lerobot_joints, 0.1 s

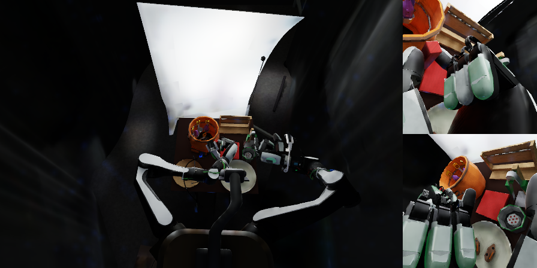R joints -62 -27 57 -46 74 -125, 424 -254 248, 77 2 -64, 15 -98 14, 71, tips 43 120 71, 46 24 77, 22 76 6, 35 73 -11, 48 73 -25. L joints 24 -91 45 101 57 47, 440 -19 166, 62 44 -65, 53 -84 -6, 14, tips 32 -90 71, 31 -49 73, 20 -73 13, 36 -71 1, 49 -73 -16. Camera -149 27 1256, 51 2 -86, 2 -100 -2
{"right_j1.pos": -61.7, "right_j2.pos": -27.3, "right_j3.pos": 57.3, "right_j4.pos": -46.3, "right_j5.pos": 73.9, "right_j6.pos": -125.3, "right_grip.pos": 76, "right_thumb_x.pos": 42.6, "right_thumb_y.pos": 119.9, "right_thumb_z.pos": 71.4, "right_index_x.pos": 45.7, "right_index_y.pos": 23.7, "right_index_z.pos": 77.4, "right_middle_x.pos": 21.5, "right_middle_y.pos": 76.0, "right_middle_z.pos": 5.6, "right_ring_x.pos": 34.6, "right_ring_y.pos": 73.5, "right_ring_z.pos": -10.6, "right_little_x.pos": 48.2, "right_little_y.pos": 72.5, "right_little_z.pos": -25.0, "left_j1.pos": 24.4, "left_j2.pos": -90.7, "left_j3.pos": 45.0, "left_j4.pos": 101.1, "left_j5.pos": 56.8, "left_j6.pos": 47.5, "left_grip.pos": 14, "left_thumb_x.pos": 31.8, "left_thumb_y.pos": -89.6, "left_thumb_z.pos": 70.6, "left_index_x.pos": 31.3, "left_index_y.pos": -48.9, "left_index_z.pos": 73.3, "left_middle_x.pos": 19.9, "left_middle_y.pos": -73.0, "left_middle_z.pos": 13.3, "left_ring_x.pos": 35.8, "left_ring_y.pos": -71.5, "left_ring_z.pos": 1.3, "left_little_x.pos": 48.9, "left_little_y.pos": -72.8, "left_little_z.pos": -15.9}

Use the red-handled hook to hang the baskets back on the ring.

{"right_j1.pos": -61.7, "right_j2.pos": -27.3, "right_j3.pos": 57.3, "right_j4.pos": -46.3, "right_j5.pos": 73.9, "right_j6.pos": -125.3, "right_grip.pos": 80, "right_thumb_x.pos": 42.7, "right_thumb_y.pos": 119.1, "right_thumb_z.pos": 71.3, "right_index_x.pos": 45.8, "right_index_y.pos": 23.9, "right_index_z.pos": 77.4, "right_middle_x.pos": 21.5, "right_middle_y.pos": 76.0, "right_middle_z.pos": 5.6, "right_ring_x.pos": 34.6, "right_ring_y.pos": 73.5, "right_ring_z.pos": -10.6, "right_little_x.pos": 48.2, "right_little_y.pos": 72.5, "right_little_z.pos": -25.0, "left_j1.pos": 24.8, "left_j2.pos": -89.9, "left_j3.pos": 45.0, "left_j4.pos": 101.5, "left_j5.pos": 55.5, "left_j6.pos": 46.9, "left_grip.pos": 0, "left_thumb_x.pos": 31.8, "left_thumb_y.pos": -89.9, "left_thumb_z.pos": 70.5, "left_index_x.pos": 31.3, "left_index_y.pos": -48.9, "left_index_z.pos": 73.3, "left_middle_x.pos": 19.9, "left_middle_y.pos": -73.0, "left_middle_z.pos": 13.3, "left_ring_x.pos": 35.8, "left_ring_y.pos": -71.5, "left_ring_z.pos": 1.3, "left_little_x.pos": 48.9, "left_little_y.pos": -72.8, "left_little_z.pos": -15.9}
